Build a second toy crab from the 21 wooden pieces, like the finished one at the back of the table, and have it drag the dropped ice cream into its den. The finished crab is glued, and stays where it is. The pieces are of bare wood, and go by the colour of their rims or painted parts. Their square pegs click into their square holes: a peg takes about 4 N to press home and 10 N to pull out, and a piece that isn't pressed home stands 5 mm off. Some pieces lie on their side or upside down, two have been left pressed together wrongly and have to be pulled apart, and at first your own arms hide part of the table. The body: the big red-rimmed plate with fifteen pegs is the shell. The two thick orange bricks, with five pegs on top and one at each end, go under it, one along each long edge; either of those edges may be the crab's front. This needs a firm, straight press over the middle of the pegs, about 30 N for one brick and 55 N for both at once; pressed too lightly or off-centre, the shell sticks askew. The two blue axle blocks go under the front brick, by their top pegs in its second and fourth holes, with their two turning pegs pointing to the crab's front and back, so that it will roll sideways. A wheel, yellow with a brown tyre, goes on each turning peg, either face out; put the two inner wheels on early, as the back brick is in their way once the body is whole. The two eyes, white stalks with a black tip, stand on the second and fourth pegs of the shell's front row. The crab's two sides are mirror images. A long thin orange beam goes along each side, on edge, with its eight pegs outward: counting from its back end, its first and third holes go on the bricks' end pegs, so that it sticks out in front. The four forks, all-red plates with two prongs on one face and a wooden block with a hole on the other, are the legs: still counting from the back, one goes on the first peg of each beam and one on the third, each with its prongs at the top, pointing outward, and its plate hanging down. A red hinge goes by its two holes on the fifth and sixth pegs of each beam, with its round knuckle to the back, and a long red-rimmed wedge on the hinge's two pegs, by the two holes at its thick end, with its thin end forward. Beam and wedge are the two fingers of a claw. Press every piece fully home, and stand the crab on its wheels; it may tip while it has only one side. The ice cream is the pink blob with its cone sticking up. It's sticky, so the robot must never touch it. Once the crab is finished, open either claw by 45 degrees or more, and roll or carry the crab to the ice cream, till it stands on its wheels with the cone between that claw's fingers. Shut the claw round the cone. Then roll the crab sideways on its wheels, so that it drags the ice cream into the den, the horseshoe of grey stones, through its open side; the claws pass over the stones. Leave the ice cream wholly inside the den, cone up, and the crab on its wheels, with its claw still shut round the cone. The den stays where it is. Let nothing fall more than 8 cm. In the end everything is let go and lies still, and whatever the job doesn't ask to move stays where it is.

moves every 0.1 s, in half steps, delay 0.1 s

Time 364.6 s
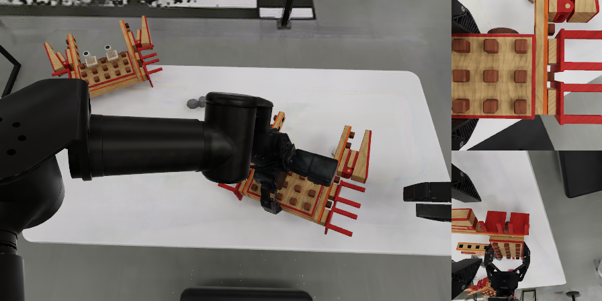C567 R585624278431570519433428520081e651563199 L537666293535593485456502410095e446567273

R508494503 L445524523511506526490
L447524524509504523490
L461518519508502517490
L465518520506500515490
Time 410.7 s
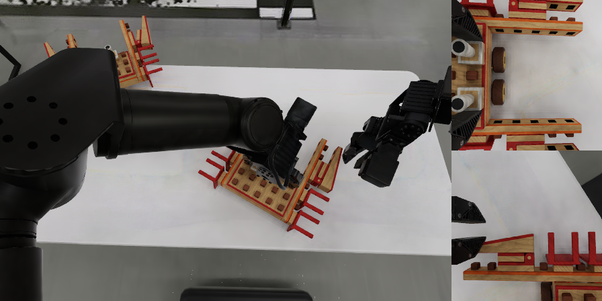C567 R581661313500600500414500551025e627561253 L529666306508598516586501449094e456560275

R493502527500500502505
R493500521
R494500519
R494500517
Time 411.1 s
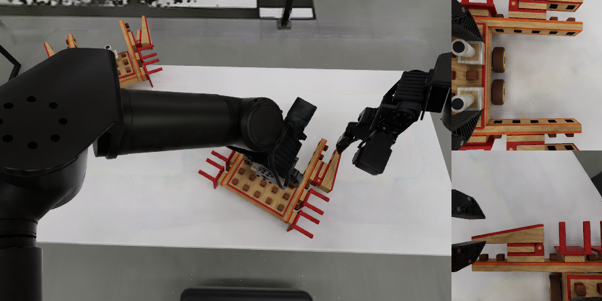C567 R580662318499600500414499551033e622562256 L529666306508598516586501449094e456560275

R494500515
R494500515
R494500515
R495500509
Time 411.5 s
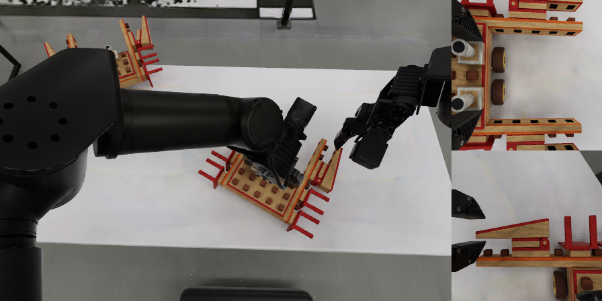C567 R579662321499600500414499551033e620563258 L529666306508598516586501449094e456560275

R498498504
hold
R498498502
hold
R496498501
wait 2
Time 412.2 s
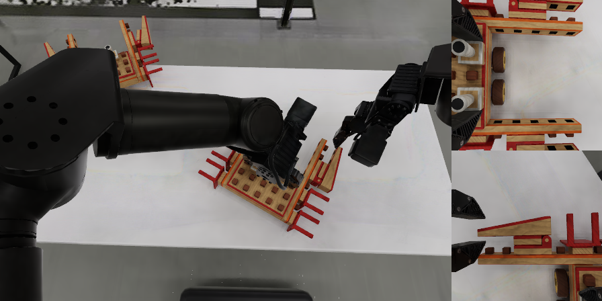C567 R579662322499600500414499551033e619563259 L529666306508598516586501449094e456560275

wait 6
R500516500
R500532498
R504548497
R506554497500500498500
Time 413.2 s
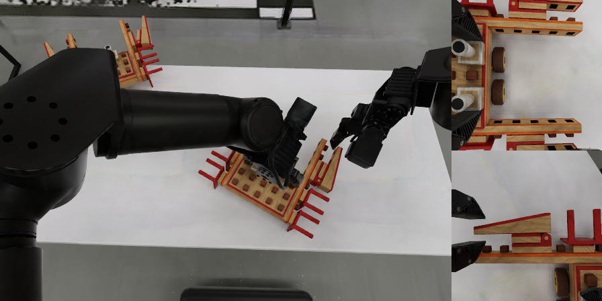C567 R578666322498600501414498551033e618565259 L529666306508598516586501449094e456560275

R516540486500510498500
R527522475500520498500
R532508468498530500500
R527504463498536500500
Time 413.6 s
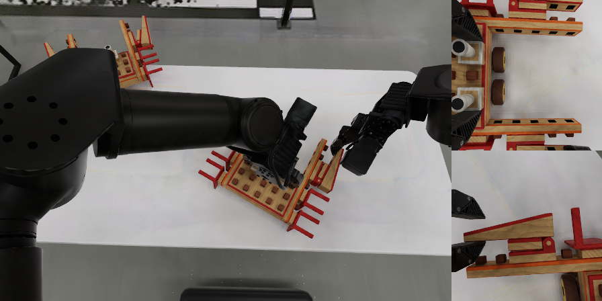C567 R581672319499600501420498560033e620568257 L529666306508598516586501449094e456560275

R523502463500538500500
R519502462500538500500
R515502460498538500500
R513500459498538502500e531512466
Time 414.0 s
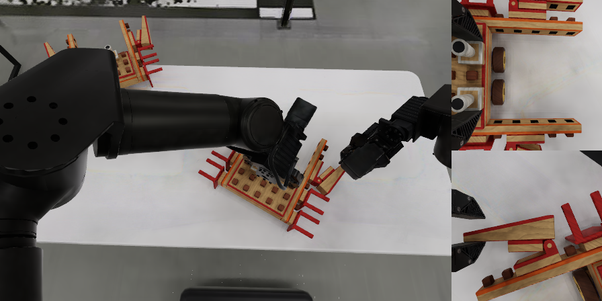C567 R586672313500600502440498580034e628568250 L529666306508598516586501449094e456560275

R509500457498540502500e529514465
R507502457500540502500
R501502458500538500500
R501500458498538500500
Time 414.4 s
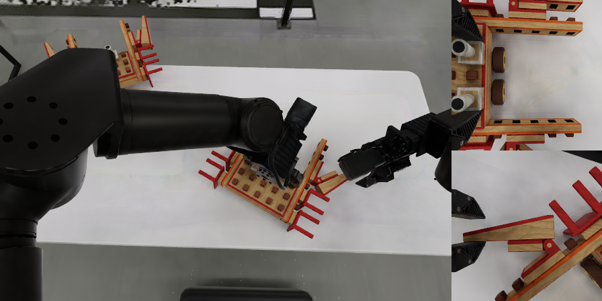C567 R588672305500600502466498594034e633569244 L529666306508598516586501449094e456560275

R497500461498534502500
R498500468500530502500
R499500480500516500500
R499500492
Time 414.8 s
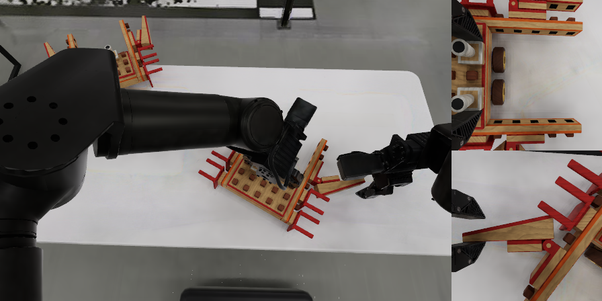C567 R588672298500600501488499599034e635570242 L529666306508598516586501449094e456560275

R500480504
R499462510
R500444512
R501436508
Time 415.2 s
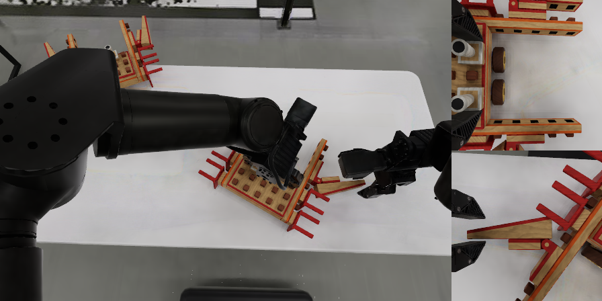C567 R588668298500600500489500599034e636569241 L529666306508598516586501449094e456560275

R501458506
R499484506
hold
hold
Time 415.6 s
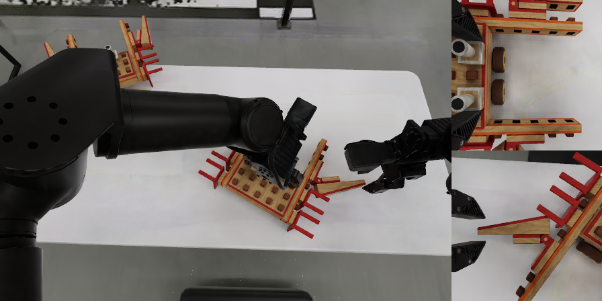C567 R588661299500600501489499599034e637566240 L529666306508598516586501449094e456560275

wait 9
R494496471 L487488494500498500490
R487492442 L475472491500494500490
R484494435 L473464493498494500490
R484494435 L464464498502490498490
R485494430 L447470491502486498490
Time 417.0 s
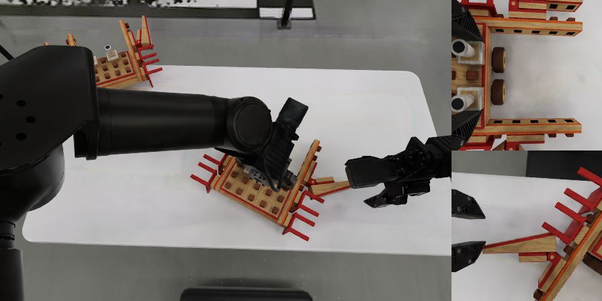C567 R586660289500600501489499599034e639566237 L523664304507599515588501452094e450558274

R484494434 L443478487500486498490
R490496465 L445478485500488498490
R495500489 L439476484500486498490
L443478489500486500490
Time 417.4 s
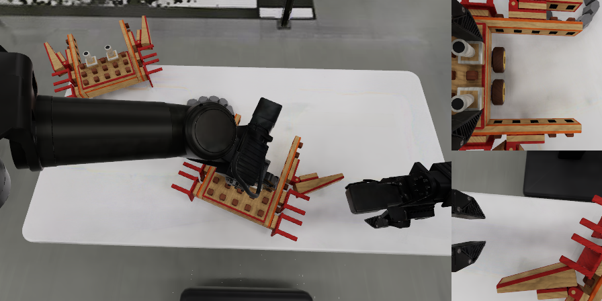C567 R584659279500600501489499599034e642566233 L511660301506599516592501461094e437556270

L445478487502486500490
L441476487502486498490
L443480487500486498490
L443480489502486500490
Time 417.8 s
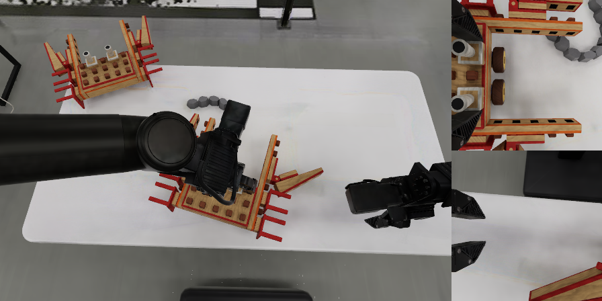C567 R584659279500600501489499599034e642566233 L498658297504599516596501471094e424555264

L441478487502484500490
L443478487500486498490
L445478487500486498490
L439478488502486500490
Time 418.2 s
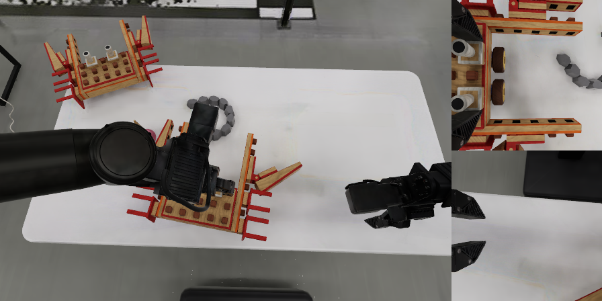C567 R584659279500600501489499599034e642566233 L485655294502599516598501482094e414554255

L443482489502486500490
L443486489502486498490
L437490486502486498490
L441494489502486500490
